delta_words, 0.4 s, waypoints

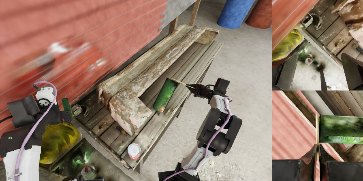R 320 608 559, -36 44 82, -36 75 -56, 4. L -355 515 316, -8 55 83, 100 1 9, 87. Camera 823, -2 76 65, 100 2 0

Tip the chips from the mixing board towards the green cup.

R right 43 down 111 away 37 tipaway 19 ccw 7 tipright 4 close 4 L right 0
